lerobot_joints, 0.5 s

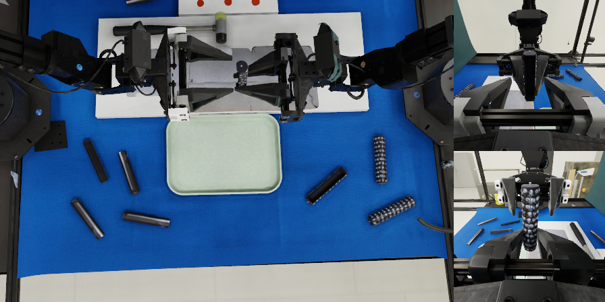R joints 0 6 56 -2 -60 2, -2 -28 175, -2 100 -2, 100 2 -1, 18. L joints 1 3 50 2 -52 -2, 1 7 205, 0 -100 -2, -100 0 1, 51. Camera -268 10 925, 19 -1 -98, -4 -100 0
{"right_j1.pos": -0.5, "right_j2.pos": 5.8, "right_j3.pos": 55.6, "right_j4.pos": -1.8, "right_j5.pos": -60.4, "right_j6.pos": 1.8, "right_grip.pos": 29, "left_j1.pos": 0.7, "left_j2.pos": 2.5, "left_j3.pos": 50.5, "left_j4.pos": 2.0, "left_j5.pos": -51.9, "left_j6.pos": -2.0, "left_grip.pos": 82}

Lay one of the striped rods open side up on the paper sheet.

{"right_j1.pos": -0.2, "right_j2.pos": 8.4, "right_j3.pos": 51.6, "right_j4.pos": -1.5, "right_j5.pos": -60.3, "right_j6.pos": 1.1, "right_grip.pos": 8, "left_j1.pos": 0.6, "left_j2.pos": 1.6, "left_j3.pos": 49.8, "left_j4.pos": 1.7, "left_j5.pos": -51.8, "left_j6.pos": -1.2, "left_grip.pos": 80}
